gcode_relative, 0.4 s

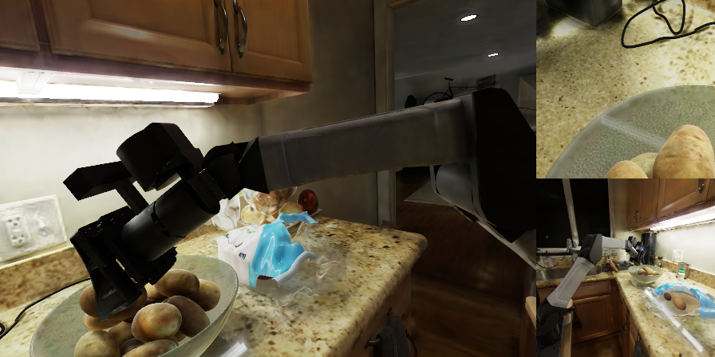R 590 244 142, 78 32 -53, 38 -93 1, 43. Camera 240 405 343, 52 -84 -17, -86 -51 -9

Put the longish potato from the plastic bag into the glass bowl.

G91 G1 X0.8 Y0.3 Z-8.2 A0.1 B0.2 C0.2 S0.0
